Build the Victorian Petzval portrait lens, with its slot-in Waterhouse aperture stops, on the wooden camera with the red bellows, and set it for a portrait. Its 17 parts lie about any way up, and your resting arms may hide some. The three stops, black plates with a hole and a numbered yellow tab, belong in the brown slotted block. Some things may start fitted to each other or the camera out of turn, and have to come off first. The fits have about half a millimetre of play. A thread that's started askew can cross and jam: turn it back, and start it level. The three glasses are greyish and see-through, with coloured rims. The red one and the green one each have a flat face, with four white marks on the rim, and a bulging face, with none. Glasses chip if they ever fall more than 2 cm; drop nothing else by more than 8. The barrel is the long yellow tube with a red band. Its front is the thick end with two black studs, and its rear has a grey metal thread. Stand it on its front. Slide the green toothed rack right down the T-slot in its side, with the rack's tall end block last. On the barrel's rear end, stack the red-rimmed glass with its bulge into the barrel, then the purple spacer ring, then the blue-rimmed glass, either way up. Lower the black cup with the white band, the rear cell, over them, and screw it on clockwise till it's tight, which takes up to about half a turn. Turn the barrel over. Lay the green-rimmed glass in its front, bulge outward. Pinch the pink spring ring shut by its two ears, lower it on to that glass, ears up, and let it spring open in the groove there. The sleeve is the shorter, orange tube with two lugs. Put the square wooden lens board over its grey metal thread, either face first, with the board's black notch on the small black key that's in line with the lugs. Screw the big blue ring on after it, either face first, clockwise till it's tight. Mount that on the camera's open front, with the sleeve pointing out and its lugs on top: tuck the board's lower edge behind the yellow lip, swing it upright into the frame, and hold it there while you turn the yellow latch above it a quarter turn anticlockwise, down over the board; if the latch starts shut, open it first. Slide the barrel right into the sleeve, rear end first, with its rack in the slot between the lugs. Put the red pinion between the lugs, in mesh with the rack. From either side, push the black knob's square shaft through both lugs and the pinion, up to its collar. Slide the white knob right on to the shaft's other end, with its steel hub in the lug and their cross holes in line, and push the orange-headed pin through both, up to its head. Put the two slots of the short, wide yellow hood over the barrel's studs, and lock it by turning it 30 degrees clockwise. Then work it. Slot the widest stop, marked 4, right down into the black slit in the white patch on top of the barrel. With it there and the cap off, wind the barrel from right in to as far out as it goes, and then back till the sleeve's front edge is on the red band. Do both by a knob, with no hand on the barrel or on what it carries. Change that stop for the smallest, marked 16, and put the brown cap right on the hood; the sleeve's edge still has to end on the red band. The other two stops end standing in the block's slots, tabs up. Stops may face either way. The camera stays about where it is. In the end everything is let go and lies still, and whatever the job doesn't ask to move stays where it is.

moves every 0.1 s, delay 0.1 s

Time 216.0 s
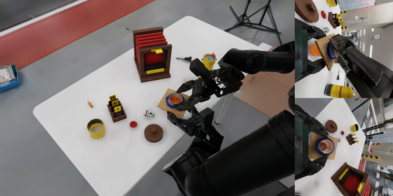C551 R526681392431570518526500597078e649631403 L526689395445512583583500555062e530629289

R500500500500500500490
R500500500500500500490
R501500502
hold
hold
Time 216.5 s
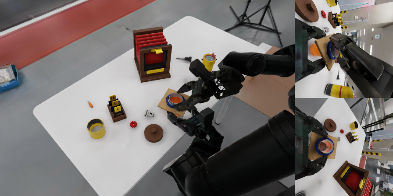C551 R527681392433571523532500595078e648632400 L526689395445512583583500555062e530629289

hold
L500500499500499500524
L500500499500499500524
L500500500500500500521
L502501500499501500510
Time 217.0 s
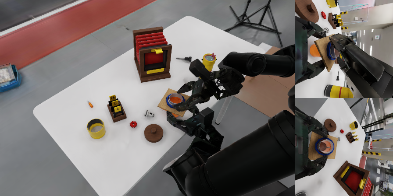C551 R527681392433571523532500595078e648632400 L525689395444512582583500556079e530629289

hold
hold
hold
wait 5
R500488500 L507498490
R500477500 L514497479
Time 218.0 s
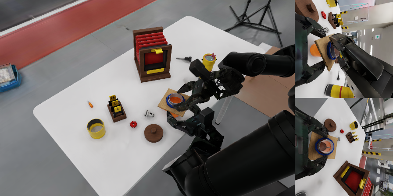C551 R527681392434571523533500595078e649632400 L526688394445512582583501556085e530628288

R496465502497497504490 L519495472501502498500
R495459505495494506490 L520493471502503497500
R496465512494492508490 L509486483504508494500
R496471513492490511490 L502481495505512491500
R498476515492490510490 L492477502507513491500
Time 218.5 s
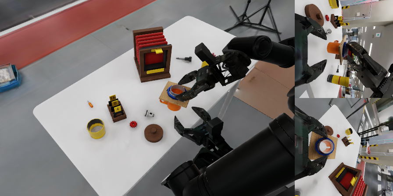C551 R527667393427567509522511597078e652629407 L534684384453512588588493548085e526625280

R499477515492489510490 L493476506508514491500
R498476514491489510490 L492477506507513492500
R499478516491490510490 L492476506507513491500
R498478515491489510490 L493476506507513491500
R499479515491489510490 L493476505507513492500
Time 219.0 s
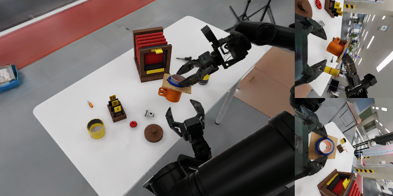C551 R526656398417552480497531595078e662620418 L531672387479506598593472522085e517616275

R498478515491490510490 L494476506507514491500
R498479515491490509490 L493476506507514491500
R498479514491489510490 L493475506508513492500
R497478515491489510490 L493475506508513492500
R498479515491490509490 L493476507507514491500
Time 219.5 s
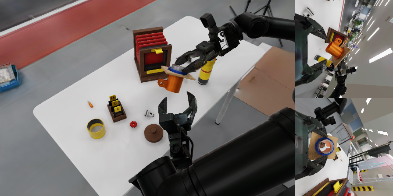C551 R526646403417532455471545584078e663615424 L528661390505494600589455493085e510609275

R497478514491490510490 L493475507507514491500
R497478512490489510490 L492474508508513492500
R497478512490489510490 L491474508508513492500
R497478512491489510490 L491475508507513492500
R497478512491489510490 L490475508507512492500
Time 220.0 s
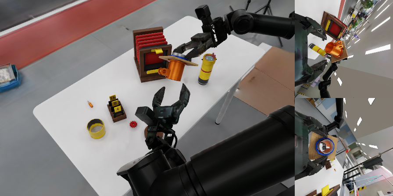C551 R527636409425508434447552567078e655614426 L525649393528479594574443465085e507604276

R497479512491490509490 L490477507507512492500
R497479511491490509490 L492478507507512492500
R497487506495494506490 L494487506504506496500
R496495503 L497496504
R499497500
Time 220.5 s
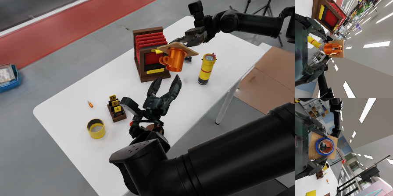C551 R526628413436490424432552551078e642613427 L522639395540466585559439447085e505603281

R500496498
R500496498
R500497498
R500497499
R500497499
R500497499
R500497499
R500497499
R499497499
R499498499
hold
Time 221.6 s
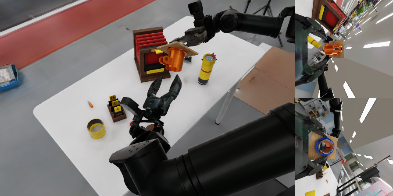C551 R526628413436490424431552551078e642613427 L522640395540466585559439447085e505603281

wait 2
L502497507
L504495513500500499500
L504494512
L504494510
L503495509
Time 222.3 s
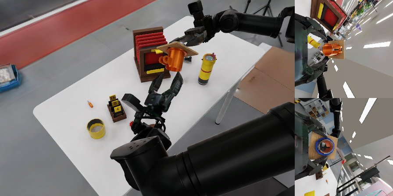C551 R526628413436489424431552550078e642613427 L523639399540466585559438448085e505603283

L504495508
L502496505
L502496504
L503496506
L504495507
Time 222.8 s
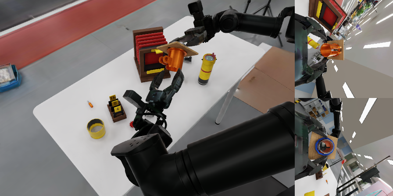C551 R526628413436489424431552550078e642613427 L524638402540466585559438448085e505604285

L503495506
L502497503
L501498501
L500498501500501499460
L500498501500501499460
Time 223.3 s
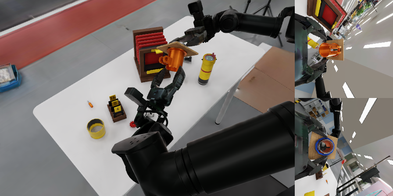C551 R526628413436489424431552550078e642613427 L526637404540466585558438448082e505604286

L500498501501500500460
L499499500501500500460
L499499500500500500460
L499499500500500500460
hold
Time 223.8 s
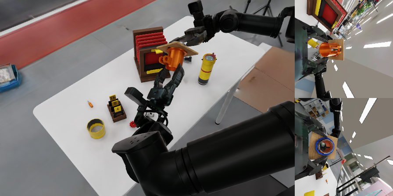C551 R526628413436489424431552551078e642613427 L526637404540465585558438447062e505604286

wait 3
R500500500500500500514
R500500500500500500514
R500500500500500500512
R500502501500500499507
R500502501
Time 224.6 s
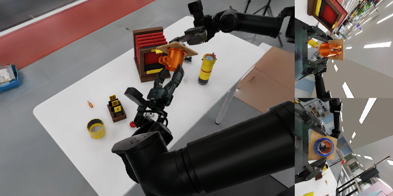C551 R526627413437489424431552550091e642613427 L526637404540466585558438447062e505604286

hold
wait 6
R509502510 L498507505498495504490
R517503520 L496515509496491509490
R522503529500502499500 L497520508495491510490
R522500530499503499500 L498521508495491510490
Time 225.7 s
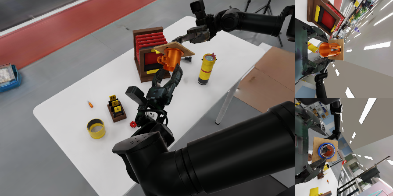C551 R530628417437489423431553549092e644612428 L523640406535472589568442455062e505604286

R516500522499503499500 L499515506497493507490
R516497521496506496500 L499515505496493506490
R520491524493509493500 L497519507495492509490
R518493521496508494500 L499515506497494507490
R509498514495509493491 L498516507496493508490
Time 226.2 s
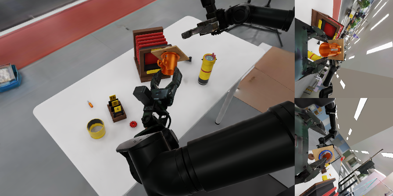C551 R539625430429489431440560552092e653609430 L521648410525483595581451470062e506606287

R502502511491512491491 L496521509495490510490
R499507507491513491485 L496523510495489511490
R496509504491513491488 L496523510494489512490
R495510502490512490484 L497523509494489512490
R494510502491512490489 L495522510495489512490
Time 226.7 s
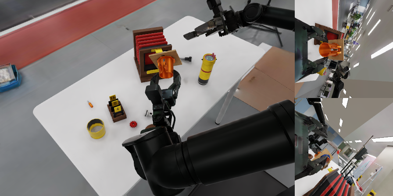C551 R538627435413492451463577553076e664610428 L518658415508495600594466491062e508609292

R493510502491513490484e512513484 L495521511495489511490
R494510502491513491488e511514482 L495522510494489511490
R494508502490513492484 L496523510494489512490
R493509502490513491488 L496523510495489512490
R493508502491512491484 L496522510495490511490
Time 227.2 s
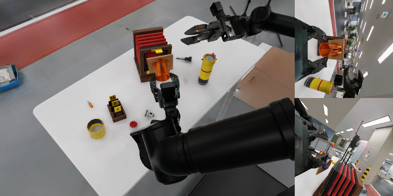C551 R533633437404503474491589544055e670615421 L515668421486504599598488514062e511612299

R493508502491512491488 L497521509494490511490e510506520
R492508503491513491484 L498512505497495506490
R492508501490513491488 L502503502
R492508501490513491484 L498501499
R492508501491513491488
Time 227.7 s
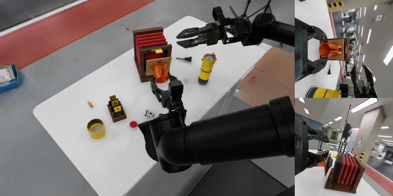C551 R529637439402517493515594530035e671621414 L514674424476507597597499524062e514615305

R492507501491513491484
R492506501490513492488
R492507500490513492486
R491509499490512491491
R492515499491511492492
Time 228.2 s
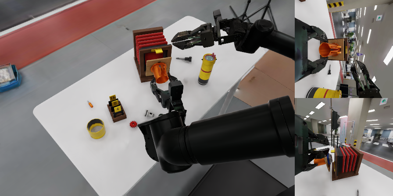C551 R525643442409538515539592504012e665628404 L514674424476508597597499524062e514615305

R493517500493510494495e480512481
R495517499494508495500e484509485
R498515499496505497496
R500514499498502498500
R500512499498501498500
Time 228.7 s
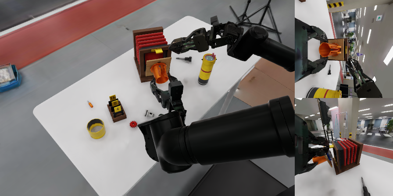C551 R523651442415548523546588490000e658633397 L513674424476508597597499524062e514615305

R501511499
R501509499499501499500
R500509500
R500510499499502499500
R501510499
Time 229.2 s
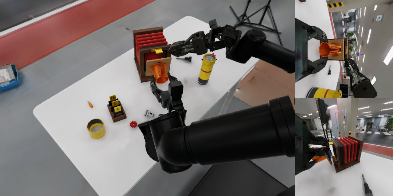C551 R522655442416549523548587488000e657633396 L513674424476508597597499524062e514615305

R501506498e503498504
R501504499e503498506
hold
hold
hold
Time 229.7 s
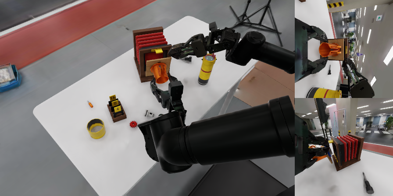C551 R523657442417550524548586486000e658633397 L513674424476508597597499524062e514615305

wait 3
L499499505
L498498510499500500490
L498497513498500500490
L498495513
L499496510
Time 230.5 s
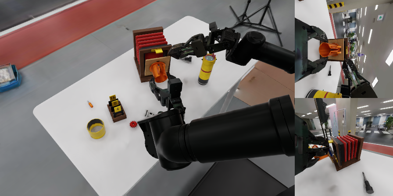C551 R523657442417550525548587486000e658633397 L512675427475510596597500525062e514614307

L499497509
R500501497 L499497510
R499501496 L500496509
R499501495 L500496509
R499501494 L499496510
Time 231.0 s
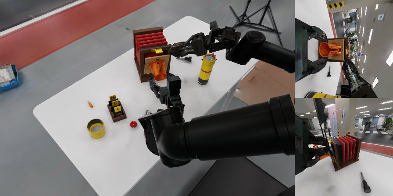C551 R523657444417550526548587486000e658633397 L512675429475510596597500525062e515614309

R499501494 L499495510
R499501494 L501495507
R498502493 L502495506
R498502493 L502494506
R499502494 L502494506
